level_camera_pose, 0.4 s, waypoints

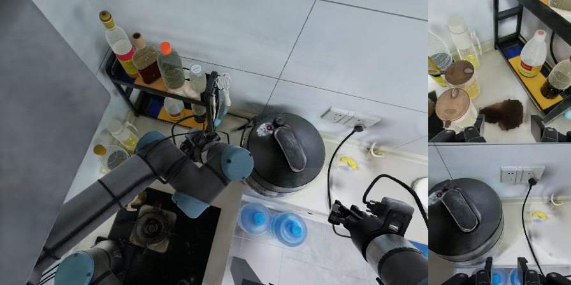R 325 593 21, 13 88 46, 96 0 -28, 35. L -71 757 228, -40 84 37, 69 1 72, 63. Camera 1020, 0 95 31, 100 0 0
R581648255513588546596500472035 L482689307460584537569501572063

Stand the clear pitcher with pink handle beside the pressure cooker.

R581648255513588546596500472036 L464715280458581540570500571062
